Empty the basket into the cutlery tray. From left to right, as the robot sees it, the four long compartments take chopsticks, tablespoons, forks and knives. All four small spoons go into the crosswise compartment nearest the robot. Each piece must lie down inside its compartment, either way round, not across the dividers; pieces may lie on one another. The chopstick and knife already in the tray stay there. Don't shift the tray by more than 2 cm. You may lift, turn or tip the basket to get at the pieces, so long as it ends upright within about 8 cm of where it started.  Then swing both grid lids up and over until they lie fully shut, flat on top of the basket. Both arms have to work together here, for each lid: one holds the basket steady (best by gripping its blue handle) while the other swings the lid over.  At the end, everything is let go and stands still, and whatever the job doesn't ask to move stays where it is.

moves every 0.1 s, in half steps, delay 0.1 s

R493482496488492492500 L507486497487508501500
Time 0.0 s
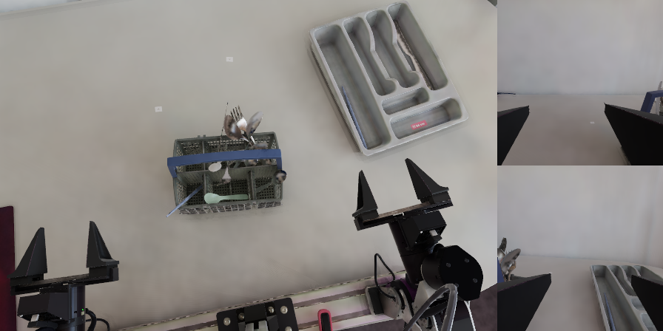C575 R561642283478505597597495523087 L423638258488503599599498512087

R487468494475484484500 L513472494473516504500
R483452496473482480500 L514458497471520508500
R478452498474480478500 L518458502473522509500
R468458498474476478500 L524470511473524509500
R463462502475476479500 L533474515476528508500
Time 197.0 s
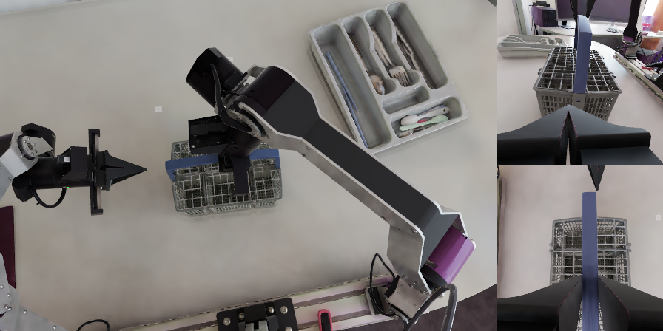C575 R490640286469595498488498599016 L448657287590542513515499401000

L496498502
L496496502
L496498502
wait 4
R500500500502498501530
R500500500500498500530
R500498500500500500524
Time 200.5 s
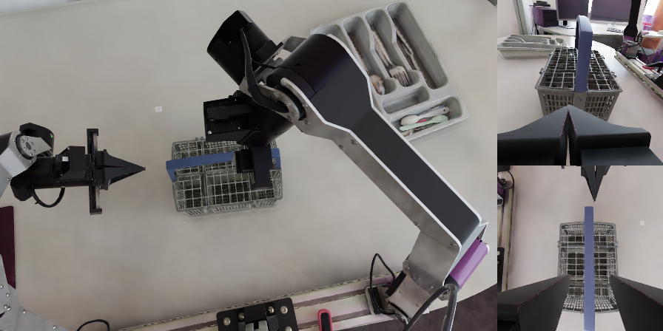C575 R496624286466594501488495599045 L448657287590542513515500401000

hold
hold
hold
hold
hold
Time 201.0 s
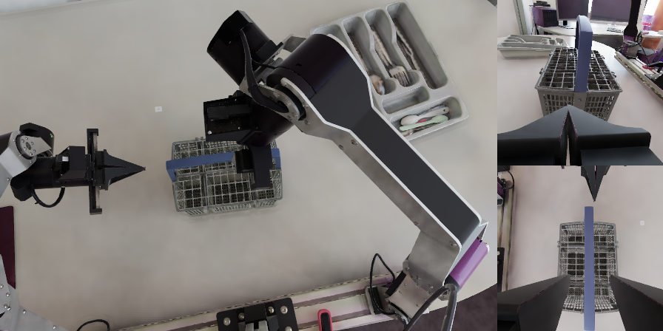C575 R496624286466594501488495599045 L448657287590542513515500401000

done
